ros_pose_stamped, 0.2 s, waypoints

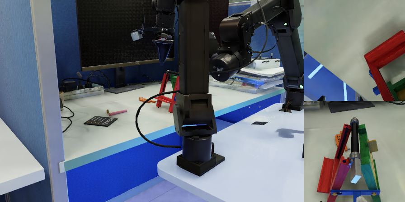R 185 72 157, 92 -18 -34, -19 -98 1, 26. L 264 147 192, 9 4 -100, 68 -73 3, 26. Camera -294 702 267, 71 -65 -26, -68 -74 0
right_pose: {position: {x: 0.1847, y: 0.0721, z: 0.1567}, orientation: {x: 0.815, y: -0.075, z: 0.572, w: 0.058}}
right_gripper: {position: 0.0259}
left_pose: {position: {x: 0.2641, y: 0.1465, z: 0.1916}, orientation: {x: -0.930, y: -0.364, z: -0.049, w: 0.004}}
left_gripper: {position: 0.0255}

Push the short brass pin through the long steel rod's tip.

right_pose: {position: {x: 0.1846, y: 0.0719, z: 0.1566}, orientation: {x: 0.815, y: -0.075, z: 0.571, w: 0.058}}
right_gripper: {position: 0.0261}
left_pose: {position: {x: 0.2697, y: 0.1817, z: 0.1790}, orientation: {x: -0.827, y: -0.561, z: -0.043, w: 0.015}}
left_gripper: {position: 0.0257}
